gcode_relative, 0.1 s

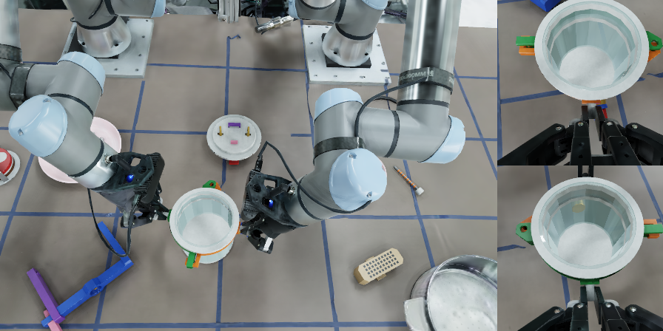R 590 -126 107, 7 42 -90, 98 -17 -1, 12. L 622 53 108, -8 -45 -89, -99 16 1, 12. Camera 876 14 801, -50 5 -86, 1 100 5

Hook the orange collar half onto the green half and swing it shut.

T1 G91 G1 X0.0 Y0.0 Z0.0 A0.0 B0.0 C0.0 S0.4
T2 G91 G1 X0.0 Y0.0 Z0.0 A0.0 B0.0 C0.0 S0.0
